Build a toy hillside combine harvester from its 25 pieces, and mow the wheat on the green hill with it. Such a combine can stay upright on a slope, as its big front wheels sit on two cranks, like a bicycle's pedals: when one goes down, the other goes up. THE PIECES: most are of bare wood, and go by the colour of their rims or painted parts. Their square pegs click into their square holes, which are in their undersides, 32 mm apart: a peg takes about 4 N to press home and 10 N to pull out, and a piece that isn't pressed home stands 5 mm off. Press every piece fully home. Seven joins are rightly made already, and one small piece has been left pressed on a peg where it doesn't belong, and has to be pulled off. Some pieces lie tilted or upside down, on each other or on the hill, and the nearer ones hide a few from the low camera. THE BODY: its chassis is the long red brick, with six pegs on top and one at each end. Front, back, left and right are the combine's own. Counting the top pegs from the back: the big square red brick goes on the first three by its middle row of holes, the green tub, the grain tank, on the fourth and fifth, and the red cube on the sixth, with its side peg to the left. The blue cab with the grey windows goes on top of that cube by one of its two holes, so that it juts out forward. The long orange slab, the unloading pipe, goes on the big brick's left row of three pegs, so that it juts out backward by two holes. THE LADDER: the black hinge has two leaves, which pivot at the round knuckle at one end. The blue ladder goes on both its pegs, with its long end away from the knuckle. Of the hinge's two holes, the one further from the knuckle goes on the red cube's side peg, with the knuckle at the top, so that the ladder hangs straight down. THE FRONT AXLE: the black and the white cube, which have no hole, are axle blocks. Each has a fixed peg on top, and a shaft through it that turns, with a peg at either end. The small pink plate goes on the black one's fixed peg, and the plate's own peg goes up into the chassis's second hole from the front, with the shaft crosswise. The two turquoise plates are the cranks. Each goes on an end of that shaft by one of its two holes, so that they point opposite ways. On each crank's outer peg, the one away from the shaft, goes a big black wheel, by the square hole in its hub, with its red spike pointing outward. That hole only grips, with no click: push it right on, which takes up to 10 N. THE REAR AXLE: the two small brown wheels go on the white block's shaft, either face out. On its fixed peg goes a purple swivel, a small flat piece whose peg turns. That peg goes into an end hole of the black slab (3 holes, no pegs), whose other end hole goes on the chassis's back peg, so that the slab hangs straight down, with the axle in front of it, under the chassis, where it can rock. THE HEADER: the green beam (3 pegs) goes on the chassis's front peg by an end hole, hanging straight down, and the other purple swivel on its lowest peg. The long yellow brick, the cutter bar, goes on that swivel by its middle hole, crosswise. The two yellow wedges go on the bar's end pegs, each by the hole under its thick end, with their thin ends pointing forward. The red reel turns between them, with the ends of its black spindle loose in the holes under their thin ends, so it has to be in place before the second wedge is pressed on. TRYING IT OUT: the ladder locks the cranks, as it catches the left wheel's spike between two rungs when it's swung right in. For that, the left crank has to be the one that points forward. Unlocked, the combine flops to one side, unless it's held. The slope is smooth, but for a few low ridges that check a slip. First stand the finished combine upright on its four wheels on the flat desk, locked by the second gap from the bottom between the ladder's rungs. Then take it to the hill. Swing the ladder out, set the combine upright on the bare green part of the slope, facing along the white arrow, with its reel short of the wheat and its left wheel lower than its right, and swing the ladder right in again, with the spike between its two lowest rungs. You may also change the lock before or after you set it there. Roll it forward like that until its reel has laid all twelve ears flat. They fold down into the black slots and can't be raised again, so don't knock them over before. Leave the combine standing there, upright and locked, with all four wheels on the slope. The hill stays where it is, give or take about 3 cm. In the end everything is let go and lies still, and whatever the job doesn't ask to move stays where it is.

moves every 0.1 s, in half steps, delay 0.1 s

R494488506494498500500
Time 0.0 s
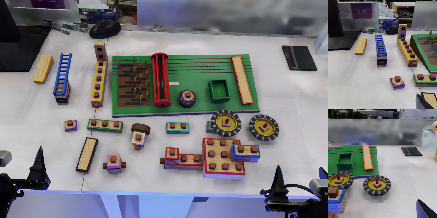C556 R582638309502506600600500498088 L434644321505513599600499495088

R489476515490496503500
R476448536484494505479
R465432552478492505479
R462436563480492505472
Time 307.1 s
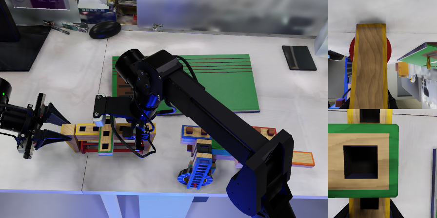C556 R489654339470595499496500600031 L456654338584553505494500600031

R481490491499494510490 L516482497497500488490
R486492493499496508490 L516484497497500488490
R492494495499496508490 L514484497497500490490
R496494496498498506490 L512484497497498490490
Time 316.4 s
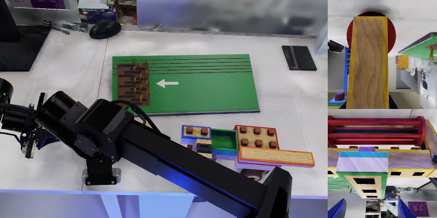C556 R477637331495580560400499493051 L458651338588548504494502600031

R504496506
R504496504
R504496504
R504494504
R502494504
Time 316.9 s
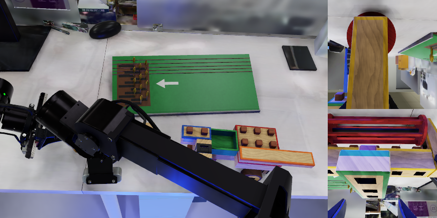C556 R477637331495580560400500493051 L458651338588548504494502600031

R502496502
R502496502
hold
hold
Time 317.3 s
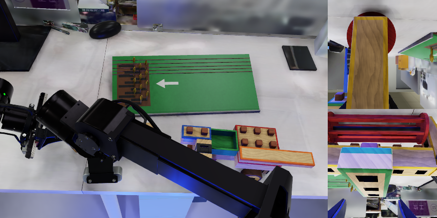C556 R478636332496579561400500493051 L458651338588548504494502600031

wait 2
R498506506
R497514514
R495524522
R495532522
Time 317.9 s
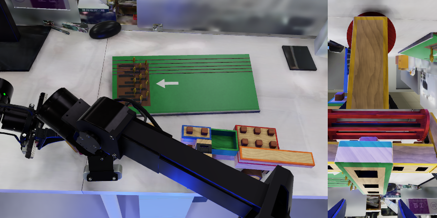C556 R478636333495579561400499493051 L458651338588548504494502600031

R495534518
R495524508
R494522506
R494524506
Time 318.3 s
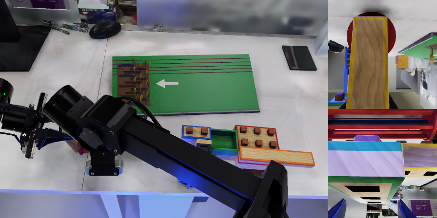C556 R478639337496578562400499494051 L458651338588548504494502600031

R495528508
R495526508
R495526508
R494524506
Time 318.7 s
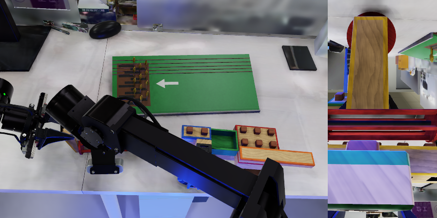C556 R478642339496579562400499494051 L458651338588548504494502600031

R496520502
R496516500
R496514498496498500460
R496512498496498500460
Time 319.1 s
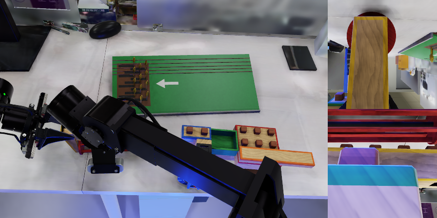C556 R477643339496579562400499494045 L458651338588548504494502600031

R496512498496498500462
R498512498498498500469
R498510498498498500470
R498510498496500500470
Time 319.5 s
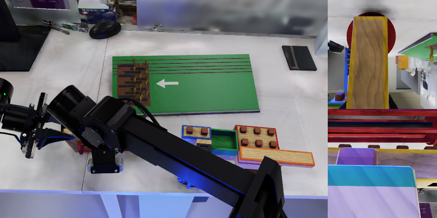C556 R477643340495578562400499493031 L458651338588548504494502600031

R500508496
R500508496
R500508496
R500506496
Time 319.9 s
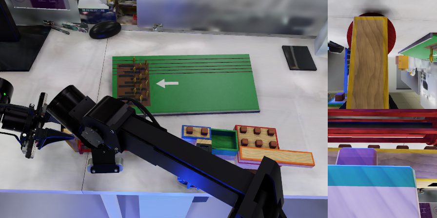C556 R477643340495578562400499493031 L458651338588548504494502600031

R500506496
R500506496
R500506496
R500506496
R500506496 L500500500500500498514
R500506496 L500500500500500498514
R500506498 L490494501500500500512
L478496501
L456486501
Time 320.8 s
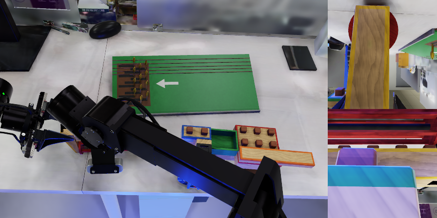C556 R477644339495579561400499493031 L458649338589546504494502600043

L440482496
L444472498510508507506
L458466499519514511506
R502490498 L486454507539524514505
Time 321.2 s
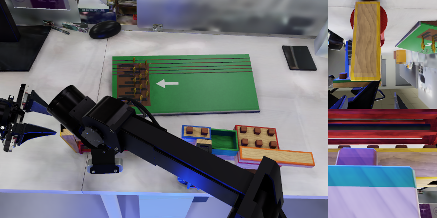C556 R477644339495579561400499493031 L449643339588546506494498600047

R502480498 L505450512551530515500
R506466500492506506490 L519440515563534516500
R512452503489512515490 L527436514567536518500
R520450505480524531490 L529432510569536518500
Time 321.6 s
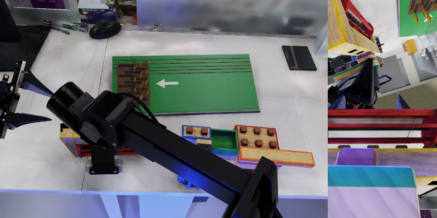C556 R477643338495584555400497494031 L451630341587549507512465593051

R524454504473532542490 L531432508569536518500
R528456500465540546490 L530430502569536518500
R528450498463544548490 L532428500569536516500
R524444493461544549490 L532426492569534516500
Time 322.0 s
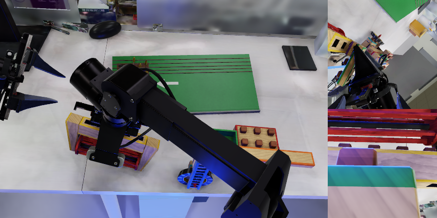C556 R483641338487593535404479519031 L458615342585551510533432565051

R519442489461544549490 L531424490571534516500
R517442487459544547490 L531432488571534516500
R515448487459544547490 L531442488571534516500
R515456483455544545490 L532472494573532515500
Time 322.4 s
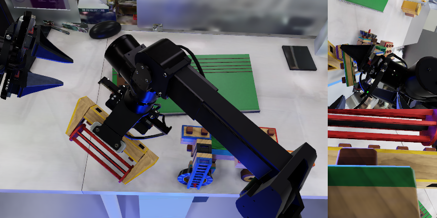C556 R489637336470595512422468554031 L466600338585551513547415523051

R511458483455542543490 L530494502577532515500
R507452486455542545490 L531514510577530515500
R507450484455540543490 L531524512577530513500
R507444484455538543490 L531526510581530511500
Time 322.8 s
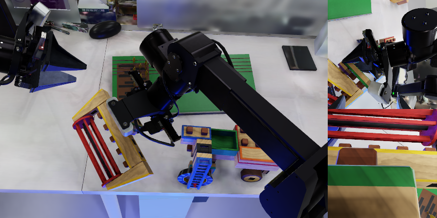C556 R495635332452587492449479584031 L472598334586548516551417476051

R507442484454536541490 L533524510583528511500
R501446488466526534490 L532520506583528509500
R498450492480516527490 L532518504583526509500
R490456495495506520490 L532516498585526507500
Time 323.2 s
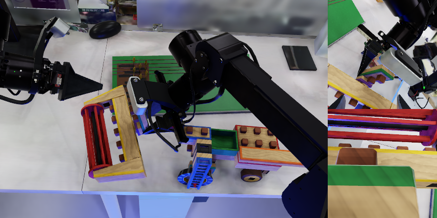C556 R499631330435574481473500596031 L479604331588543519543439434051

R488462499503500516490 L532514494585524507500
R488464501509498513490 L530512492582522505500
R488466501509498513490 L527510490580518503500
R488466501509498511490 L520506497564512502500
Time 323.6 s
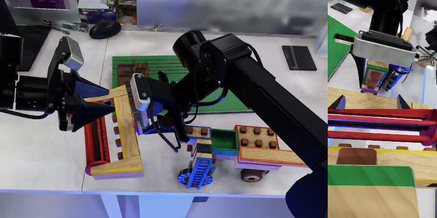C556 R499631329433571480476504597031 L485609326592535520529476407051

R488464501511496511490 L514500503548508501500
R490472501509496509490 L507498512530500502500
R494484500506498506490 L501498516518496501500
R498494500 L499496518512494501500
